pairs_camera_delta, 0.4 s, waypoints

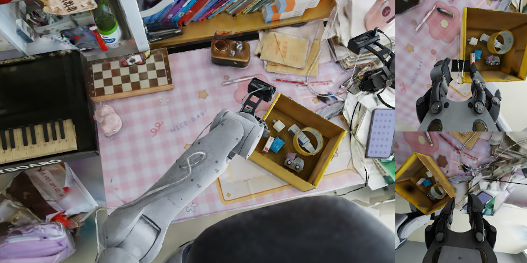R 448 -126 861, -12 6 99, 89 -43 13, 29. L 169 -25 919, 35 -12 93, 85 46 -26, 42. Camera 1032, 0 -28 -96

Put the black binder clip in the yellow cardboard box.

R: position x=+0 y=+0 z=+0 rotation rx=+0.0 ry=+0.0 rz=-0.1 grip=+1 | L: position x=+83 y=+31 z=+11 rotation rx=+2.4 ry=+4.7 rz=+5.7 grip=-42
